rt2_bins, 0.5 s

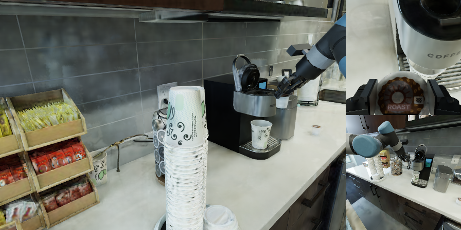R 612 -260 322, 64 -5 -77, -8 -100 1, 42. Camera 166 507 525, 80 -51 -32, -56 -83 -4

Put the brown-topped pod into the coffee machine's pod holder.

0 132 102 141 128 128 128 131
